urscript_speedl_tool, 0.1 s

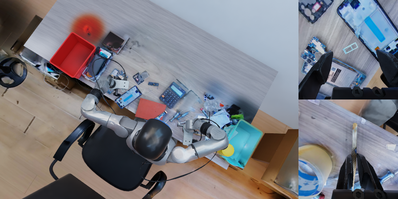R 213 1186 -9, 0 99 -17, -99 2 12, 8. L -174 1175 247, 32 95 -4, -9 -1 -100, 76. Camera 1218, 0 99 15, 100 0 0

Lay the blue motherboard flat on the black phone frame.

speedl(in_tool([0.004, 0.000, -0.053, 0.00, 0.00, 0.00]), a=5) # right
rq_move(253) # right
speedl(in_tool([0.006, -0.042, -0.006, -0.06, -0.11, 0.29]), a=5) # left
rq_move(19) # left
